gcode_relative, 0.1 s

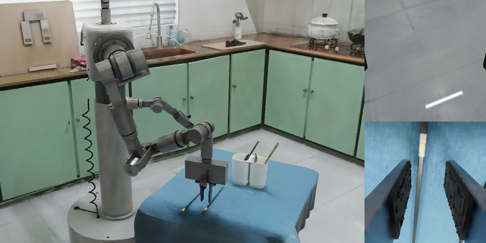R 296 -496 45, 3 5 -100, -80 61 1, 25. L 565 427 -18, 75 2 -66, -1 -100 -4, 94. Base. Camera -251 -1910 930, 28 90 -34, 95 -30 0

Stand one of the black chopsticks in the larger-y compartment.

T1 G91 G1 X-6.5 Y-6.0 Z-1.5 A0.2 B-0.1 C-1.4 S25.0
